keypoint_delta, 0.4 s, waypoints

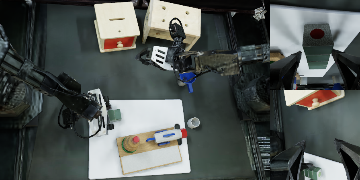R 155 722 366, -57 73 37, 80 59 7, 55. L 54 834 186, 38 92 7, -19 0 98, 56. Camera 863, 16 93 33, 99 -17 0

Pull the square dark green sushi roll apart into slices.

R528472456485492476484509460 L506503502499499505503498497
